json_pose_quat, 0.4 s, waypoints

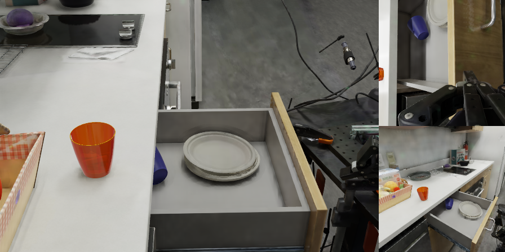R 278 135 185, 61 -58 -55, -56 17 -81, 1. Camera 774 715 713, -26 -81 -52, -95 31 0
{"arm": {"position": [0.278, 0.135, 0.185], "rotation": [0.129, -0.451, 0.755, -0.459], "gripper": 0.001}}

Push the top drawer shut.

{"arm": {"position": [0.294, 0.132, 0.123], "rotation": [0.139, -0.442, 0.752, -0.470]}}
